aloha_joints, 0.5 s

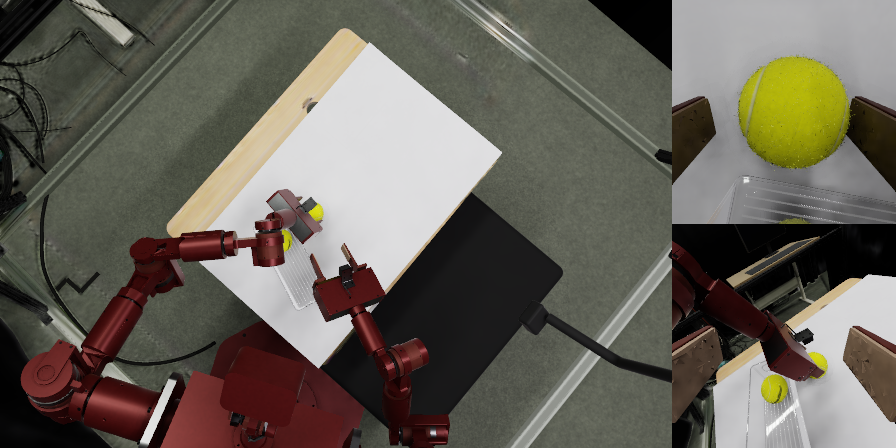R joints 139 -96 -107 -115 27 67 4, 398 -26 261, 69 65 -31, 55 -75 -36, 74. L joints 1 94 -14 -69 -44 76 -37, 504 70 51, 30 -19 -94, -54 -84 0, 74. Camera 334 -60 1535, 11 3 -99, 29 -96 0
[0.022, 1.644, -0.242, -1.203, -0.775, 1.329, -0.648, 1.00, 2.419, -1.668, -1.859, -2.009, 0.466, 1.177, 0.068, 1.00]

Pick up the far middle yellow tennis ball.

[0.023, 1.651, -0.238, -1.174, -0.784, 1.310, -0.633, 1.00, 2.419, -1.668, -1.859, -2.009, 0.466, 1.177, 0.068, 1.00]
